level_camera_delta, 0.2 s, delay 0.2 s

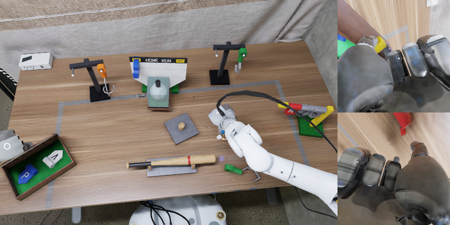R 208 959 454, 35 93 14, 20 7 -98, 38, tips -52 -136 240, -48 -183 240, -21 -138 141, 0 -139 138, 20 -145 131. L -526 856 316, -40 81 44, 72 -2 70, 17, tips -49 148 233, -48 174 234, -21 140 139, 0 142 135, 20 148 127. Camera 1030, 0 88 47, 100 0 0

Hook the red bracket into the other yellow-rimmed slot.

R547514497491516514503t500500500i500500500 L500500500500500500483t500500500i500500500
